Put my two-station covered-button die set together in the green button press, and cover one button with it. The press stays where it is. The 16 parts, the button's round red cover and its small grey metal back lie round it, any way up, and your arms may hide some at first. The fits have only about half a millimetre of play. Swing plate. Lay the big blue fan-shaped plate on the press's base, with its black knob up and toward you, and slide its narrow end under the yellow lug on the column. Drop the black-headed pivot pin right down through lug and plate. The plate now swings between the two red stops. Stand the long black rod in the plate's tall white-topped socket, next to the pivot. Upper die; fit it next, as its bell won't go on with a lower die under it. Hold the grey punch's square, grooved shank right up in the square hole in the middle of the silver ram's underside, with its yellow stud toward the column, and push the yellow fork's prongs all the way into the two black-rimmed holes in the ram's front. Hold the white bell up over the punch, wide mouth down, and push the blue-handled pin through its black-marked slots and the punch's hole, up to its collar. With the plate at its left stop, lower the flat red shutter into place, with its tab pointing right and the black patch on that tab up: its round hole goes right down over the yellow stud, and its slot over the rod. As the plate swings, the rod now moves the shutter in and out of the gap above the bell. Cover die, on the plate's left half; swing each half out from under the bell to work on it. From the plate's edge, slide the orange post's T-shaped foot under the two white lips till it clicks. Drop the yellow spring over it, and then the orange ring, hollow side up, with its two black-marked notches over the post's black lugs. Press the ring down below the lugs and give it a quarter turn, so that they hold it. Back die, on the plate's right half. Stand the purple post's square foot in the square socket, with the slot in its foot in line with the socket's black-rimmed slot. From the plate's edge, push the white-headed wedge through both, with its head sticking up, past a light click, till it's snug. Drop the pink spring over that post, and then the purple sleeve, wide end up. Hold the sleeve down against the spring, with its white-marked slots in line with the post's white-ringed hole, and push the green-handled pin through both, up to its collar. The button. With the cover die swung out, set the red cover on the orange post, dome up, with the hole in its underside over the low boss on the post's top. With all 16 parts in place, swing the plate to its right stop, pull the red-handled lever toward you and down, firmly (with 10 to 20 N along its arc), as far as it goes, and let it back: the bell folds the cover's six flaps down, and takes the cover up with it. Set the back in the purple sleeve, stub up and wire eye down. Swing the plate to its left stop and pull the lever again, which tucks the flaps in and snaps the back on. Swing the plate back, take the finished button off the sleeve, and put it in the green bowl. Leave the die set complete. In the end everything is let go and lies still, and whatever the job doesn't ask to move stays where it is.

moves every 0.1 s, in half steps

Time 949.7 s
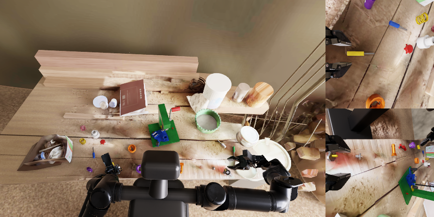C556 R626798338425565511521507598046e640709277 L429808330477586545589500546037e419750229

R539510467
R541512466496502495500
R544512463498500494500
R549514459498500494500
R539512467496498495500
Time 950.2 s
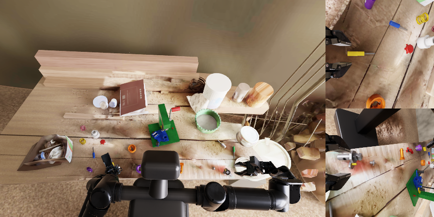C556 R637800329428568511521507597046e640710278 L429808330477586545589500546037e419750229

R522510479
R506516487
R497522491
R493524488497500499500
R494520489
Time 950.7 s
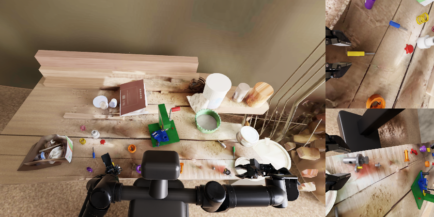C556 R638805326429569510521508597046e640712281 L429808330477586545589500546037e419750229

R495514493
R496512495
R498512494499500498500
R497512492
R496510495
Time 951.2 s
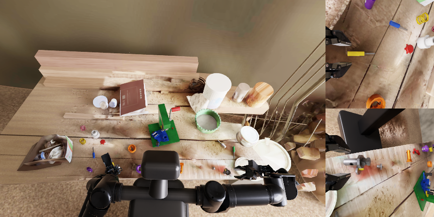C556 R637808325429570510522508597046e639713283 L429808330477586545589500546037e419750229

R497506497
R500502500
hold
hold
R492510501 L498512505
R484520502 L495522510
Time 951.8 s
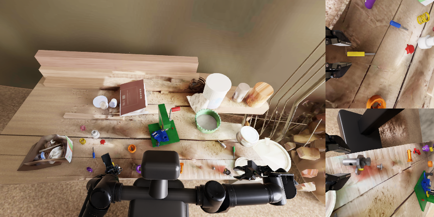C556 R636809325429570511522507597046e639713284 L428810330477587544589500546037e418750229

R480522499 L494524513
R486514497 L495512510
R488510496 L496510508
R489510498 L497510510
R487510498 L497512510
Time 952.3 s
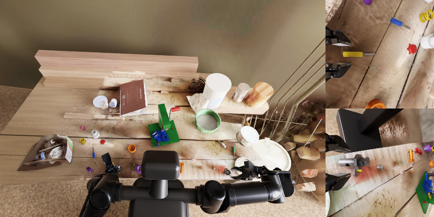C556 R633813325429570510522508597046e639715286 L427814332477587544589500546037e418752231

R489510498 L497510510
R489510500 L496510508
R489512500 L496510508
R491508499 L498508507
R495504498500498500462 L499504504500500500463
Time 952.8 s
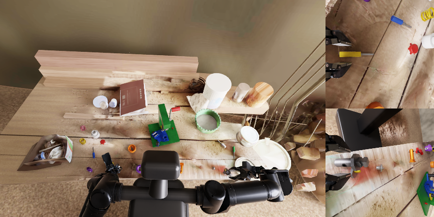C556 R631815325429570510521508597041e638715287 L427816333477587544589500546031e418753232

R497502499500498500462 L499500504500500500463
R497502499500498500473 L499498503500500500475
R499500498500500500489 L501498502500500500489
R499500498500500500489 L499498503500500500489
R499500498498500501489 L499498503500500500489
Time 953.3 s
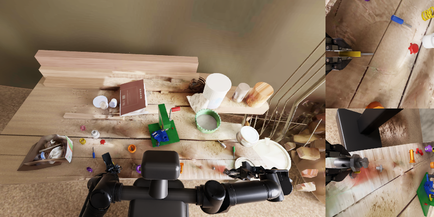C556 R630815325429570510521508597020e638715287 L427816334477587544589500546012e418753232

hold
hold
hold
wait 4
L503472503
L506442506501500497490
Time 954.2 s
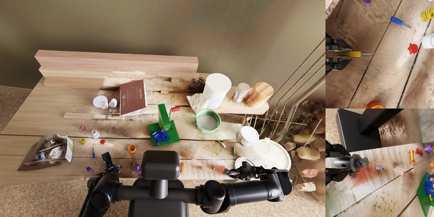C556 R630815325429570509521508597020e639715286 L427813334478587543588500547012e418754233

R496478501 L525442527507502491490
R493456505 L541460543510502486490
R492440520507504502490 L550470544509502484490
R470450545513506508490 L554476544508502482490
R448464551514508510490 L557480545510502480490
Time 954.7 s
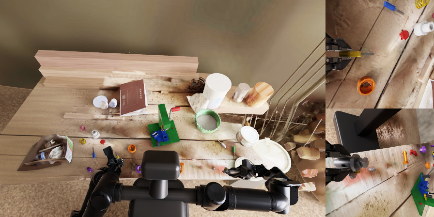C556 R626807327428568509522509597020e640710276 L438804343490587549588485545012e418759239

R437474548510506511490 L558482547509504478490
R460480531507504508490 L539488531505502485490
R458484532507504508490 L537486527506502487490
R448486538508506510490 L548484527508502480490
R435482545509506512490 L558480532509502478490
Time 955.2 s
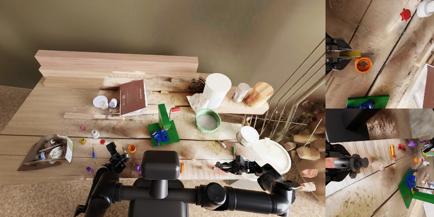C556 R613804335423562516525506597020e640710274 L449800351504584554586469541012e421764245

R457486533505504509490 L540486522505502485490
R454486532505502509490 L540486517507502483490
R446488539507504508490 L546484515508502480490
R432486542509504512490 L552482515509502478490e503504503
R455488529505504509490 L538486512507502483490e492498503
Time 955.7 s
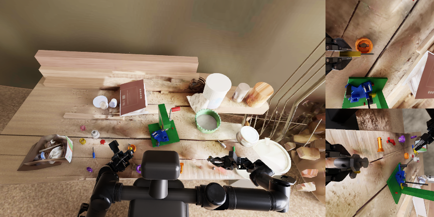C556 R599802343419555521528504596020e640710278 L460796355518578560580453538012e424766247

R454490525505502507490 L538486505505504485490
R446488534505506509490 L545484507506504481490
R432484542507504512490 L552480509509504478490
R455490527505502509490 L535486509507502485490
R453490523505502509490 L534488507505500485490e496498499
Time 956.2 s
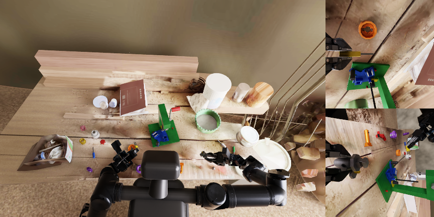C556 R587800350417548526531502595020e640710284 L469792358531571563573439533012e426767247

R445490531503506509490 L544484510506502481490e494498500
R433486537504504511490 L553482506507504478490
R454490525505502509490 L538486505505502485490
R454492525505502509490 L536488506505502485490
R446492532506504511490 L544482510508502480490e496500501
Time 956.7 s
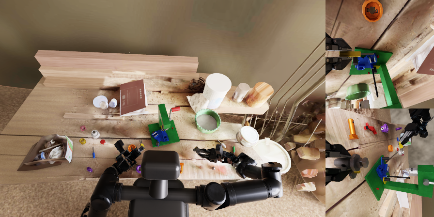C556 R574798358414541532535501594020e638712292 L479788360542561567563427527012e427767247

R433488537506504511490 L548480510509502478490e495500504
R451490524503502508490 L536490504505504485490
R452488526503502509490 L536490504505502485490
R445488537506506511490 L543482508508502480490
R433486539507504512490 L552480509506504476490e503504508
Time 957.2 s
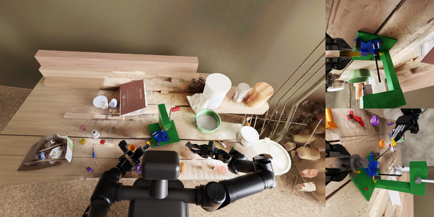C556 R560795366412532536538501592020e634714302 L490784362553549569550416521012e429768248

R454490525505502509490 L534486507505502485490e487500511
R455492527505504507490 L538488505505502485490
R447490536505506509490 L545484507508504480490
R433484539507504512490 L550480509509504478490
R455490527505502509490 L534486507505502485490e496504512
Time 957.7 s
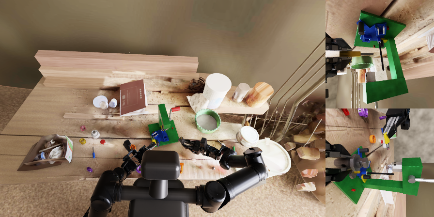C556 R547793373412524540541500591020e629719312 L499779364561536571537408515012e430770250

R455492527503504509490 L536486506505502485490e492504513
R447490536504506511490 L544482505508504482490
R433486537507504512490 L551480507507504478490
R455490527505504509490 L536486506505502483490
R455490527505504509490 L537486508505502483490e498506518
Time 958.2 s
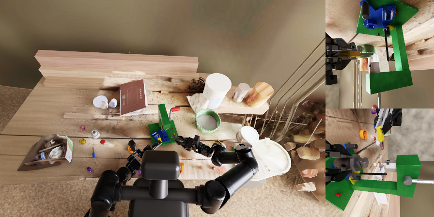C556 R535791380411516544544500590020e622724320 L509775366567522571522403509012e433771253

R448488538505506509490 L544482510508502480490e496508523
R439484537506504511490 L549482506508504480490
R455488529505504509490 L537488503505502485490
R464492524503504508490 L529488504504502488490
R470492522503504508490 L525488506505502490490e493504522
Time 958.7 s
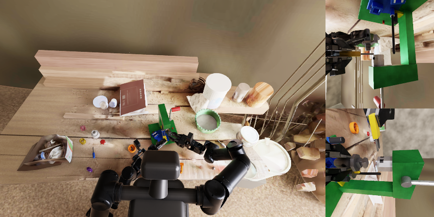C556 R523790387412509547547501588020e615729325 L517772368570509571509400504012e434773256

R471490521505504507490 L523490504505500490490e485502524
R479492518504504505490 L522494501504502492490
R484492514 L519494500502502495490
R488492515 L513494502502502495490
R490494514501502504490 L511494500e490500514
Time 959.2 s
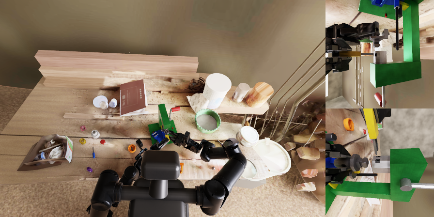C556 R518789390412506548548500588020e611731328 L521770369571503570503400501012e433774260

R490494514502504506490 L511496500501500496490e486500516
R489494510 L513494500
R491494510 L512496498502502495490
R495494510 L508496499
R500494511 L506498500
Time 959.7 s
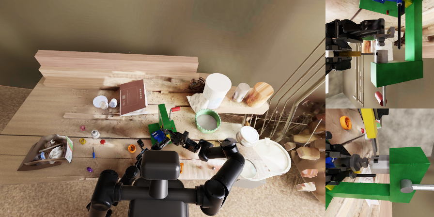C556 R516789391413505549549501587020e609732329 L523770369571500570500400500012e432774262

R501494508 L504498499e492500507
R503494508 Le492498507
R502494506
R502494506
R502494506
R502494506
R502494506
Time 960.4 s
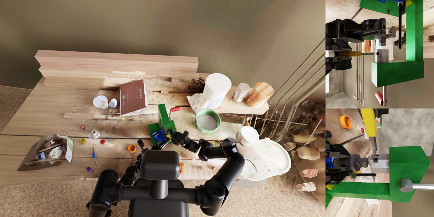C556 R516788391413504549549501587020e609732329 L523769369572500570500400500012e431774263

R502496506
R501498504
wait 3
R503496501
R503494503
R503490503
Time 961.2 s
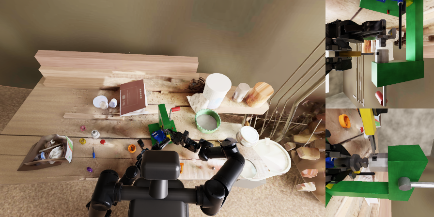C556 R516788392413504549549501587020e610732329 L523769369572500570500400500012e431774263

R501488502
R501486502
R503488501
R503486501
R502484499
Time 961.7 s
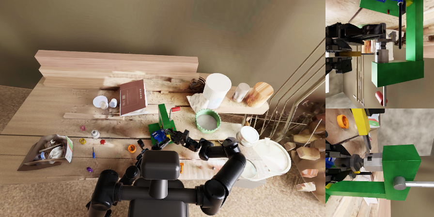C556 R516785392413504549549501587020e611730329 L523769369572500570500400500012e431774263

R501486502
R499484503
R499482503
R499482503503500501490
R499482503
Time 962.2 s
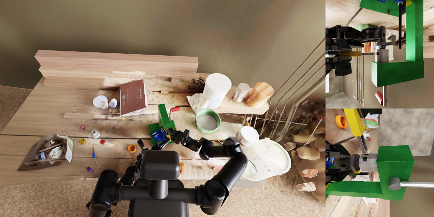C556 R516783391413504549550501587020e612728328 L523769369572500570500400500012e431774263

R499480503
R499484503
R499482503
R499480503
R499482503
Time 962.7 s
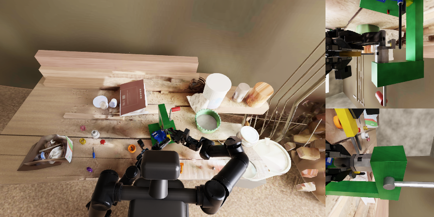C556 R516781391413504549550501587020e613727328 L523769369572500570500400500012e431774263

R497488503
R497490503
R497490503
R497490503
R497490503
R499490503
R499490503
R499490503
R498496501
R500500500
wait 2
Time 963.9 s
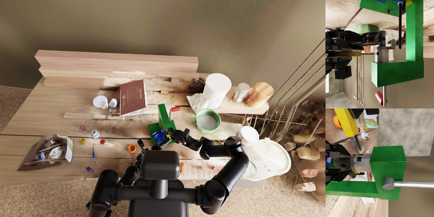C556 R516781391413504549549501587020e613727328 L523769369572500570500400500012e431774263

hold
hold
L500500506
L498500511
L497502510
L497502510
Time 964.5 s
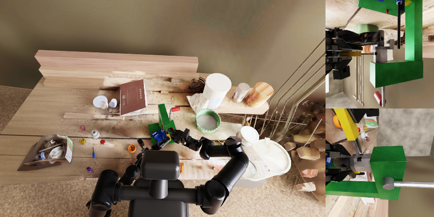C556 R516781391413504549550501587020e613727328 L523770370572500570500400500012e431774264

L498500511
L496498512e489500517
L496500512501498502490e487498517
L498502511
L498500511
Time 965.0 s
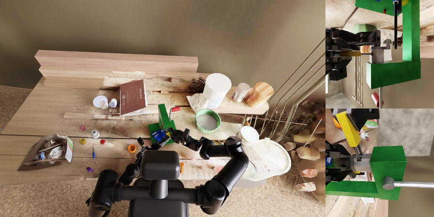C556 R516781391413504549550501587020e613727328 L522770373571500570501400500012e429774267

L495498510
L493498511
L493498511
L492498513503498501490
L491496516
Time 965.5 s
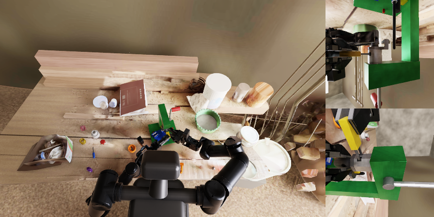C556 R516780391413504549550501587020e613727328 L522770374572500570501400500012e429774269

L490496519
L500500500500500500490
L500500500
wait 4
L497500503
L497500503
hold
hold
L496500512
L496500512
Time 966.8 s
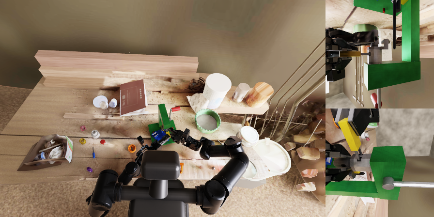C556 R516780392413504550550501587020e613727328 L522770374572500569500400500012e429774270

L496500512
L493500509
L495500508
L495500508
L495500508
L493500509
L493500509
L495500508
L494500506
L494500506
L493500509
L493500509
L493500509
L493500509
L493500509
L493500509
L493500509
L493500509
L493500509
L493500509
L493500509
L493500509
L500500500500500500490
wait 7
R499502498499500498515
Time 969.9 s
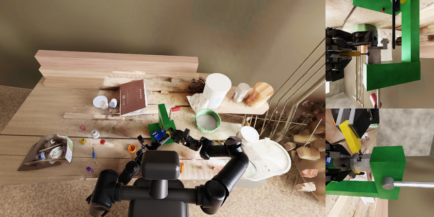C556 R516780392413503550550501587021e613727328 L522770375572500569500400500012e429775271

R499502498499500498515
R499504498499500498512
R506514498
R505516496
R505516496
R505516496
R523516487
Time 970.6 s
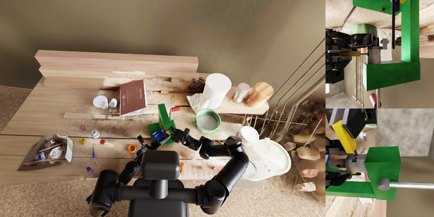C556 R516778391413502549549500587034e614726328 L522770375572500569500400500012e429775271

R542518476
R554514472 L500500500500500500514
R550510473 L500500500500500500509
R539508479 L500500500500500500507
R524508489 L508500487
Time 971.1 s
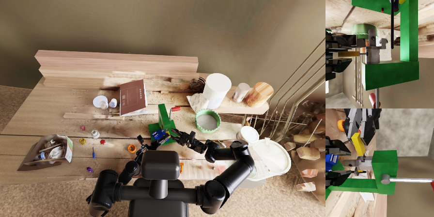C556 R525779387413503550550500587034e619724323 L522770376572500570501400499020e429775270

R511510496 L513500478
R505510496 L516502475
R506510498 L513502478e494498494
R506510498 L510500481e490496497
R506510498 L510500481
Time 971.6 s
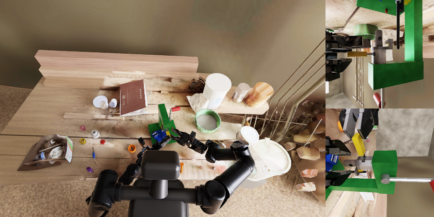C556 R525779386413503550550500587034e620724323 L524769371572500570501400499020e429774268

R506510498 L509500484
R506510498 L509502484
R506508498 L510500486
R504506499 L507500489500502500480
R502504499 L504500494500502500480
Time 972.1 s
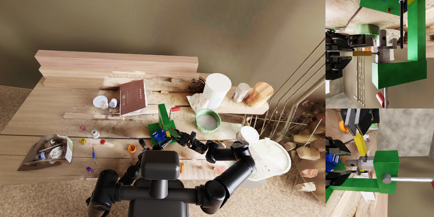C556 R526779386413504550550500587034e620724323 L525770370572500569501400499006e429774267

L502502495500502500489
L502500495
L503500497
L503500497
L503500497
L503500497
L503502497
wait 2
L501500504
L501502508
L496500512500498500500
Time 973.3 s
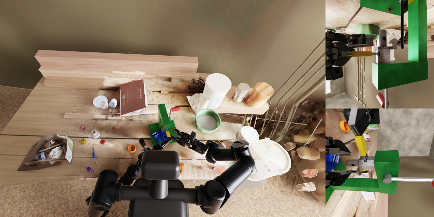C556 R526780386413504550550500587034e620724323 L526770370573500569501400499000e429774268

L492498513502496499500
L492498518
L490498520
L492498513
L493498511
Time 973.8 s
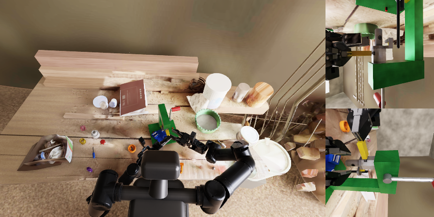C556 R526780386413504550550500587034e620724323 L524769373572499570500400499000e429774269

L494500513
L494500513
L494500513
L491500516
L489500517501496502500
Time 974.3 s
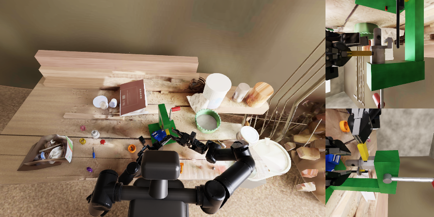C556 R526780386413504550550500587034e620724323 L525769374573499569500400499000e429775271

L488498515
L488498513e491498510
L488498513e491498510
L488498513
L488498513
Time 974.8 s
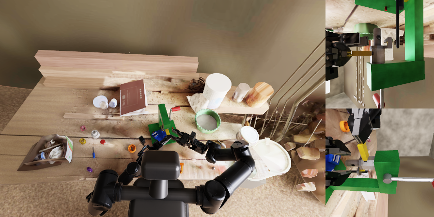C556 R526780386413504550550500587034e620724323 L525770374572500569501400499000e427774271

L488498513
L488498513
L488498513
L480500486
L474500456501496502500
L481502454
L464508477495502510540
L437512497493504517540
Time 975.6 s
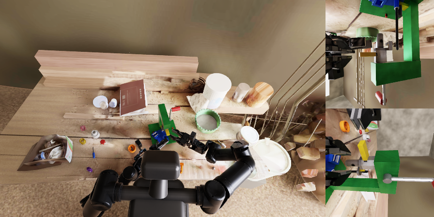C556 R526780386413504550550500587034e620724323 L518770368572504569505400501018e421771266

L422510507495502521540
L425510510494502524533e443468501
L426510512494504524521
L423508515494504524511
L449506512497502516500
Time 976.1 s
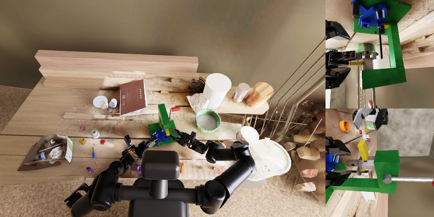C556 R526780386413504550550500587034e620724323 L500773370572522566524403506060e405762268

L451504511497502514500
L440510509493502517500
L423510515494502524500
L452508509495502517500
L451506511497502516500e477474506
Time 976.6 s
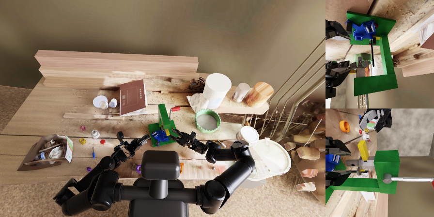C556 R526780386413504550550500587034e620724323 L487775372569535563538408511061e395753271

L438512512493504517500e469466509
L421512518493502522500
L447508513495500517500
L448508510495502517500
L438512510494504519500
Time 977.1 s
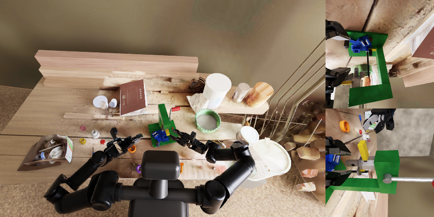C556 R526780386413504550550500587034e620724323 L473778375565549558551415514061e388744274

L421512518494502524500
L451508511495500515500
L451508511495502515500
L438512510494504519500
L420510519494502524500
